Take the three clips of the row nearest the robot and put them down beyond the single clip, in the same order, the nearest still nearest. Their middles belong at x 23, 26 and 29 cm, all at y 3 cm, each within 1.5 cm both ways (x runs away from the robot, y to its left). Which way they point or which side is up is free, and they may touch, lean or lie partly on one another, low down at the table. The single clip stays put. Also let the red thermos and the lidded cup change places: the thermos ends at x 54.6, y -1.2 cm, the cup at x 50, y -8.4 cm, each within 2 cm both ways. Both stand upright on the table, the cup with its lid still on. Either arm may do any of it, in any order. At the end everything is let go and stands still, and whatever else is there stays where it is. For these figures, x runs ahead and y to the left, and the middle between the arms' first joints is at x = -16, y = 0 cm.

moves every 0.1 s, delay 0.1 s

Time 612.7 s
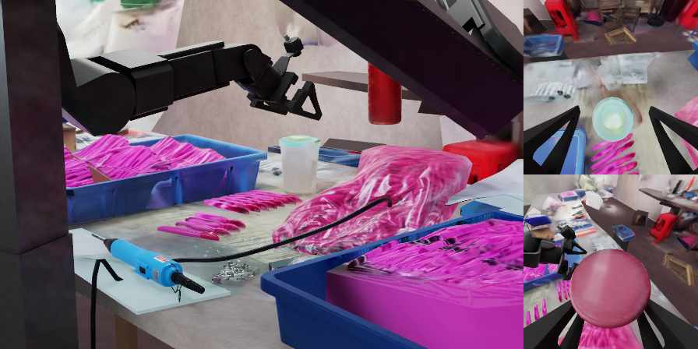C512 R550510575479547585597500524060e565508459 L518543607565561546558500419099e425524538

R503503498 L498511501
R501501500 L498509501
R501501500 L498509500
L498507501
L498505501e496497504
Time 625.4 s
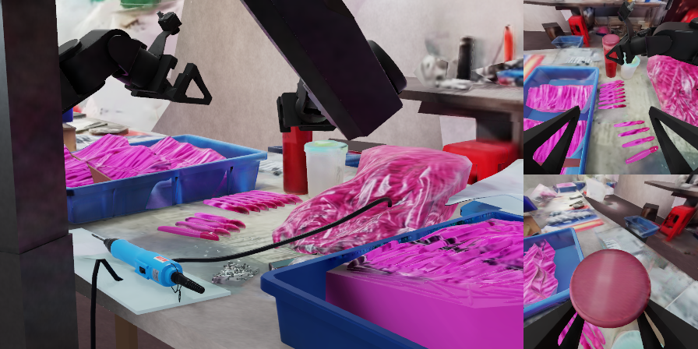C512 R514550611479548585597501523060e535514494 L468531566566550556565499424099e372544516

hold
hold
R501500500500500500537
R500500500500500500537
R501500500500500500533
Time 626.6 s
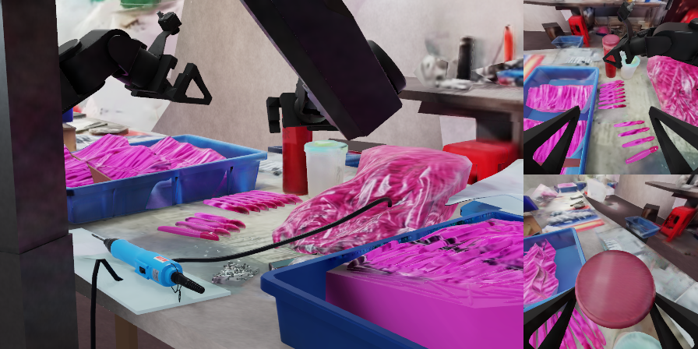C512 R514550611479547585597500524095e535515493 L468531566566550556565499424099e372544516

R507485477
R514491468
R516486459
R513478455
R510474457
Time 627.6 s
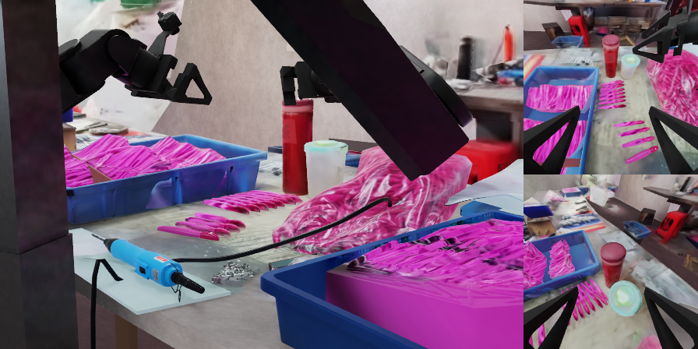C512 R519533586479546586597499525095e550522470 L468531566566550556565499424099e372544516

R505506495
R505506495
R505506495
R504504496
R502502498
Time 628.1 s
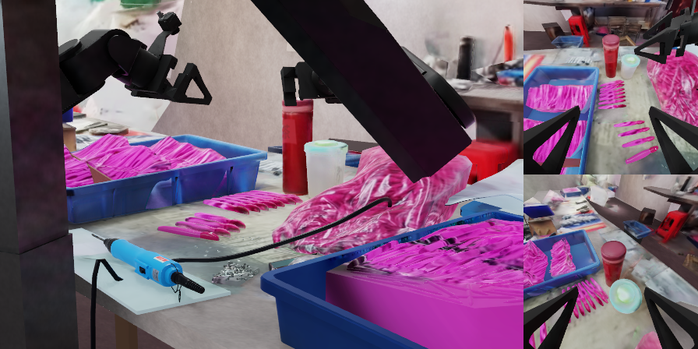C512 R520534585479546586597499524095e551522469 L468531566566550556565499424099e372544516

hold
hold
hold
hold
hold
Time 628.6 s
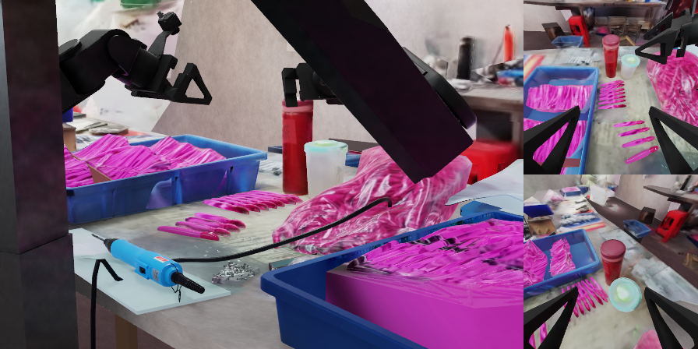C512 R520534585479547586597499524095e551522469 L468531566566550556565499424099e372544516

hold
hold
hold
hold
hold
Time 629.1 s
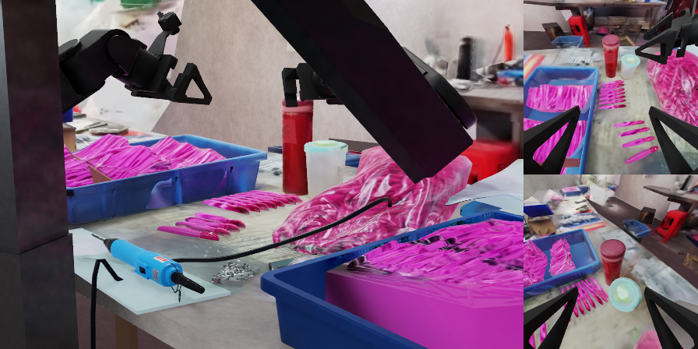C512 R520534585479547586597499524095e551522469 L468531566566550556565499424099e372544516

hold
hold
hold
hold
hold
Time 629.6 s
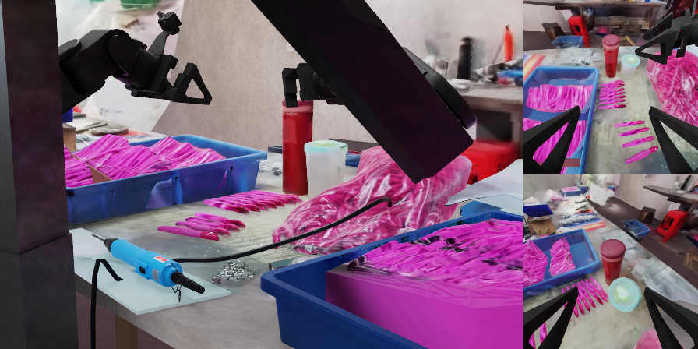C512 R520534585479547586597499524095e551522469 L468531566566550556565499424099e372544516

done
